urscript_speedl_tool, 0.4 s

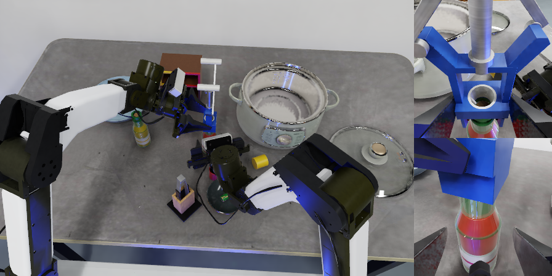R 17 673 477, -28 34 90, 96 1 29, 65. L 9 588 482, 91 40 -7, -7 1 -100, 46. Camera 726, 1 81 58, 100 -1 0

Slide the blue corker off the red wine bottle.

speedl(in_tool([0.005, -0.002, 0.004, 0.01, 0.01, 0.02]), a=5) # right
rq_move(89) # right
speedl(in_tool([0.000, 0.000, 0.000, 0.00, 0.00, 0.00]), a=5) # left
rq_move(255) # left
